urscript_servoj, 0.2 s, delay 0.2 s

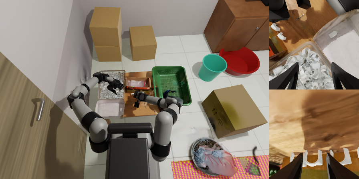R joints -41 23 -76 -75 -76 3 -54, 499 -89 19, 47 -17 -87, 35 94 0, 37. L joints -63 34 -73 -67 7 -21 -71, 458 112 178, -25 -35 -90, -81 59 0, 52. Camera -177 -12 1292, 50 -1 -86, -2 -100 0
servoj([-0.7173, 0.4000, -1.3201, -1.3039, -1.3206, 0.0442, -0.9467]) # right
rq_move(150) # right
servoj([-1.1048, 0.6019, -1.2663, -1.1646, 0.1230, -0.3625, -1.2371]) # left
rq_move(109) # left

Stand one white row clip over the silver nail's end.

servoj([-0.7149, 0.3943, -1.3121, -1.2943, -1.3267, 0.0362, -0.9458]) # right
rq_move(148) # right
